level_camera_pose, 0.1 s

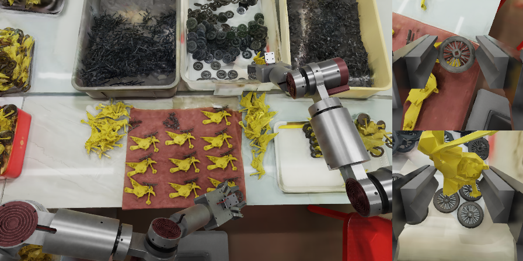R 229 744 480, 3 77 64, 99 -10 7, 39. L 131 780 36, 55 81 23, 38 0 -92, 37. Camera 820, 0 95 31, 100 0 0
R557686370503577564599490507039 L533695259555581523538500408037

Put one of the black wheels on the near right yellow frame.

R557686370503577563599491507029 L533695259555581523538500408032
